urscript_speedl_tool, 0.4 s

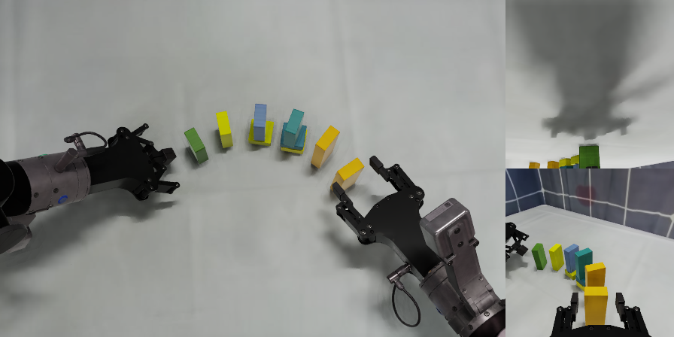R 116 779 176, -55 26 79, 82 0 57, 49. L -123 821 219, 62 70 34, -48 0 88, 0. Camera 865, -2 97 24, 100 2 0

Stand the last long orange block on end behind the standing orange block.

speedl(in_tool([0.081, 0.135, -0.122, 0.00, 0.00, 0.00]), a=5) # right
rq_move(80) # right
speedl(in_tool([0.000, 0.000, 0.000, 0.00, 0.00, 0.00]), a=5) # left
rq_move(255) # left
